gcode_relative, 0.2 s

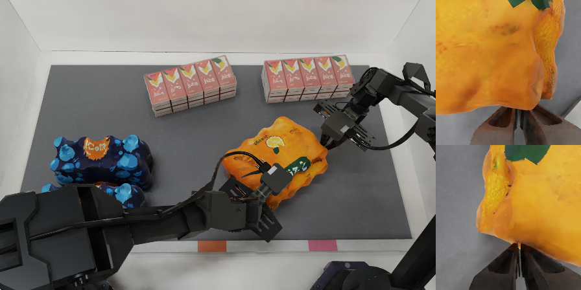R 343 -269 109, -35 36 -87, 73 69 -1, 0. L 202 -105 87, 32 -33 -89, -74 -67 -1, 0. Camera 5 -2 852, 42 -1 -91, 0 -100 1

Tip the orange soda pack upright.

T1 G91 G1 X20.6 Y13.0 Z22.8 A-0.3 B-0.6 C-0.4 S0.0
T2 G91 G1 X15.7 Y20.5 Z19.5 A1.1 B-0.1 C0.1 S0.0
